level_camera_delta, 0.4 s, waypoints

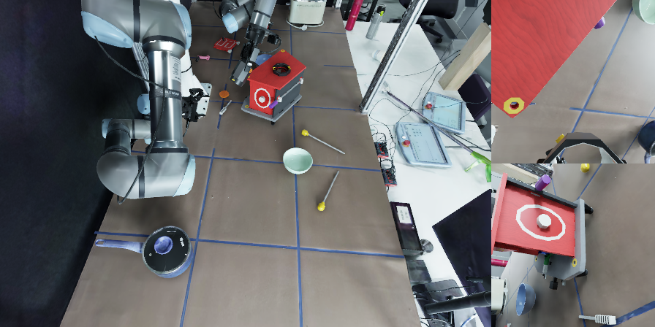R -174 859 924, 66 52 54, -25 83 -50, 87. L 1 700 985, -32 81 -49, 30 -41 -86, 66. Camera 1024, 1 82 57, 100 -1 0

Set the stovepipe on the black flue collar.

R499523526511522533500 L532481509502514476460
